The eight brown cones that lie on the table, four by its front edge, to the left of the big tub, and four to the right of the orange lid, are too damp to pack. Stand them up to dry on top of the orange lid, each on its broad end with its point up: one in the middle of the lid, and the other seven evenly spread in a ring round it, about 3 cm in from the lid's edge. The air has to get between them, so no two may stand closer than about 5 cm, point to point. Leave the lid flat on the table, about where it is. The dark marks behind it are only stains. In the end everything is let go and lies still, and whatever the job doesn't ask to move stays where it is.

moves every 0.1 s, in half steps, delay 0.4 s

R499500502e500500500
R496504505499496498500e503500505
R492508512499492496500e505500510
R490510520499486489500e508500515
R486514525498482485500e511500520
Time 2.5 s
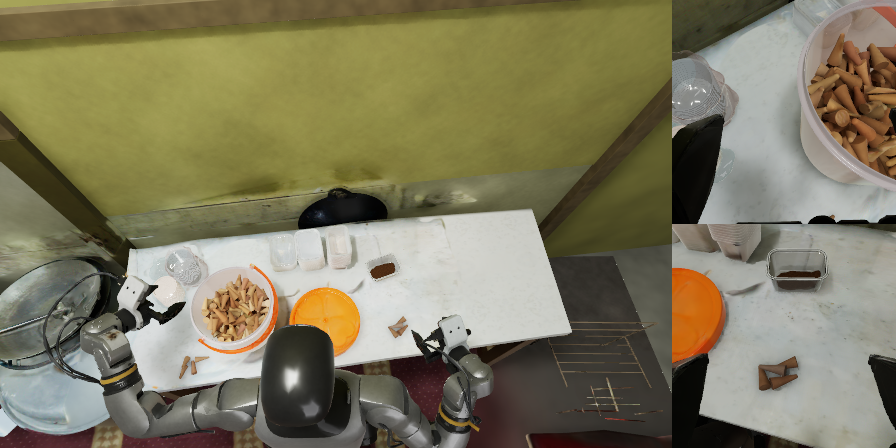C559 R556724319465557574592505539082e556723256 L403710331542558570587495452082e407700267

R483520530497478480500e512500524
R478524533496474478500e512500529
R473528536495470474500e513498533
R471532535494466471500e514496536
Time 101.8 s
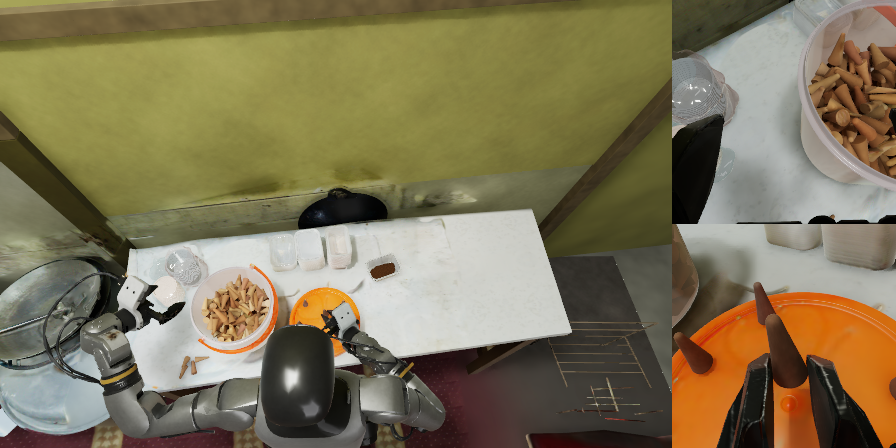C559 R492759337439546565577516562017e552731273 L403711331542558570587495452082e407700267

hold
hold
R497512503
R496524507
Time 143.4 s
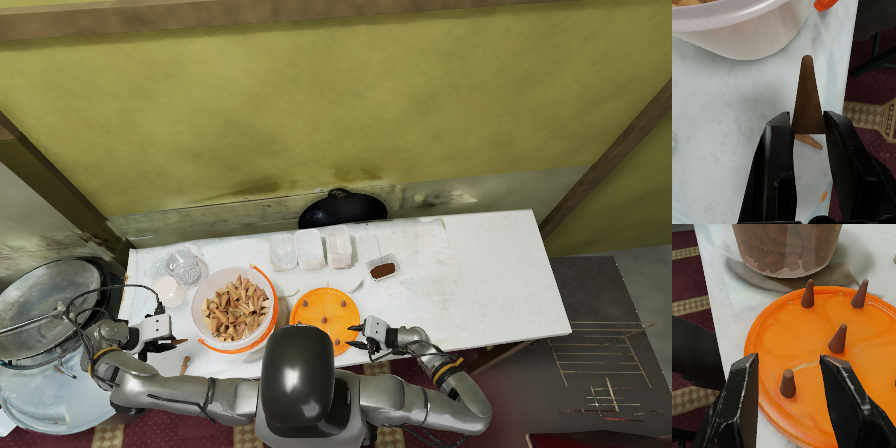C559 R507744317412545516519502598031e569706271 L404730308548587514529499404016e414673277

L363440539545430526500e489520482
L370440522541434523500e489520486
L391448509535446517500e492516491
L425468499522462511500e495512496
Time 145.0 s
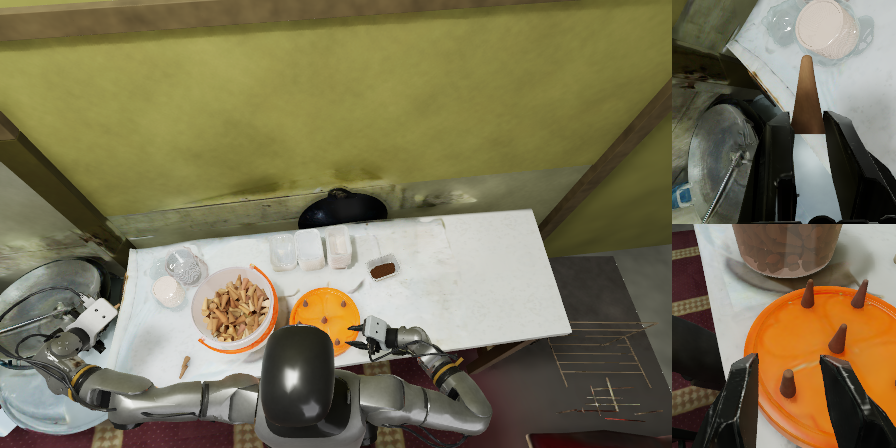C559 R507744317412545516519502598031e569706271 L368714320498573569571549449016e411678272

hold
hold
hold
L507504506499502496500e498504501
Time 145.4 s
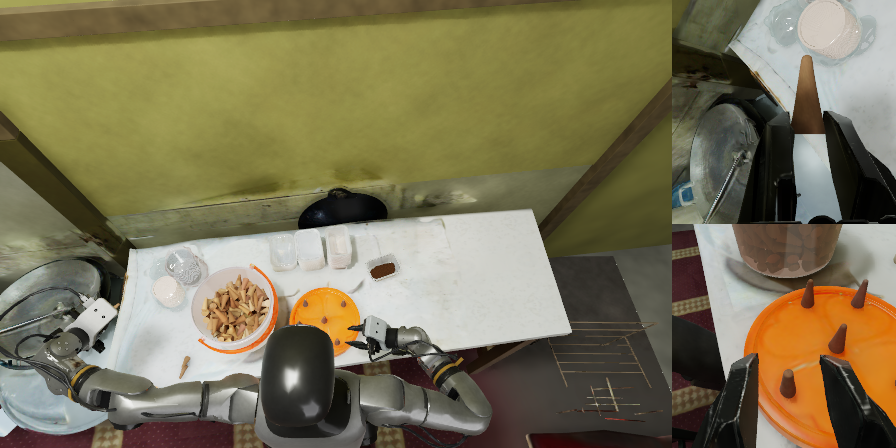C559 R507744317412545516519502598031e569706271 L368714320498573569571550450016e411678272

L527516523505506483500e495510503
L559534549508512465500e491518508
L601548576511522447500e490524514
L642544596513532435500e488530519
L685522609515544429500e490530526
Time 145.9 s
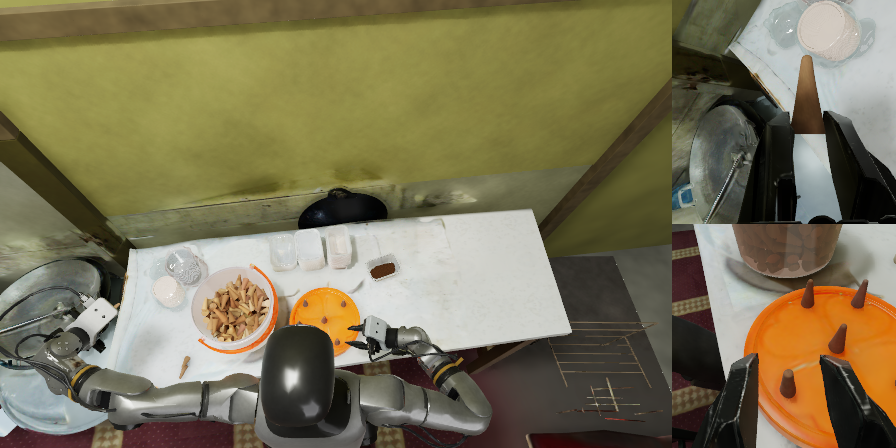C559 R507744317412545516519502598031e569706271 L368713321500572570571549450016e411679272

L723496606511558428500e492530535
L750468586507570435500e495526544
L766440554504582445500e499518552
L764422509501590461500e506508556
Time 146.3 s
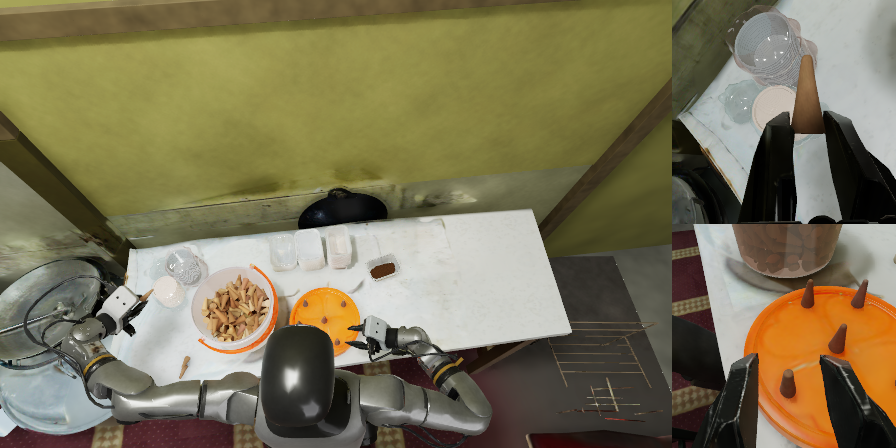C559 R507744317412545516519502598031e569706271 L387721335531562572576530442016e409683275

L746426464499592477500e511498555
L715440428496588493500e514490552
L679450409499582502500e515486546
L640464406502570509500e515484540
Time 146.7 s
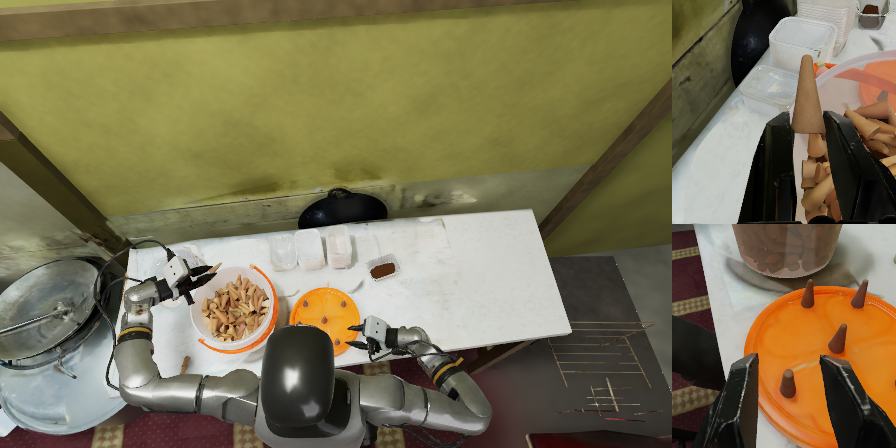C559 R507744317412545516519502598031e569706271 L430713350578536552553508415016e409687282

L600478417503556511500e514486531
L561488441503536511500e511490520
L531494467504520507500e505494512
L517494484505512504500
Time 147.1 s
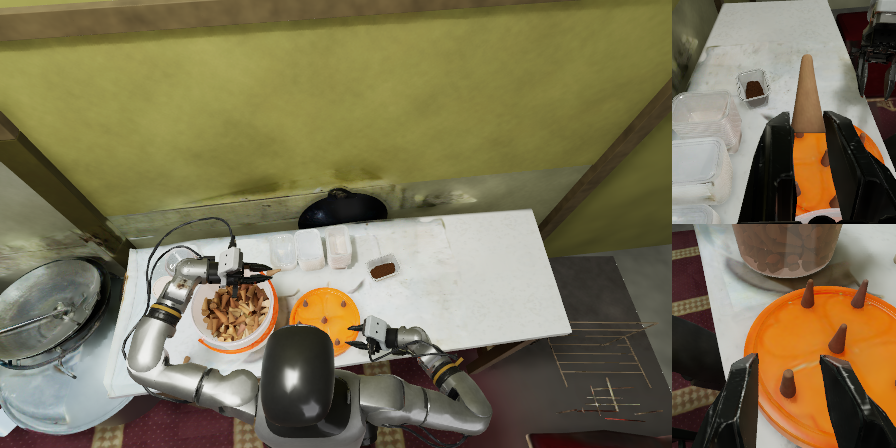C559 R507744317412545516519502598031e569706271 L466702340595530508506506400016e411685291

L514490489506508502500
L513490491506508502500
L511490491506508500500
L511490493506508500500
